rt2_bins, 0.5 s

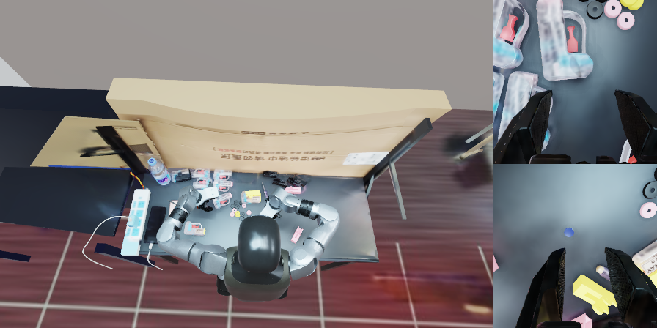R 220 -60 87, -13 11 -99, 58 81 1, 32. L 266 204 65, 9 -40 -91, -95 -30 3, 53. Camera -86 41 1152, 46 1 -89, 5 -100 1

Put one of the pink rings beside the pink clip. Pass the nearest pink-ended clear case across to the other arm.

0 135 145 126 129 133 125 160 135 122 128 129 129 131 92
